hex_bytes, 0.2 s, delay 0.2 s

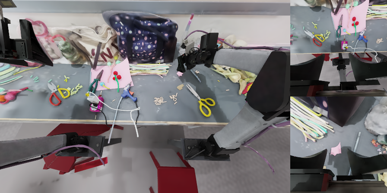R 248 490 438, -37 72 58, 82 -5 57, 74. L -371 232 232, 2 87 49, 100 -1 -2, 87. Camera 549, -1 92 40, 100 1 0

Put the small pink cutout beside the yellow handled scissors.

7AE7F08498247D1821275800800800800800800000
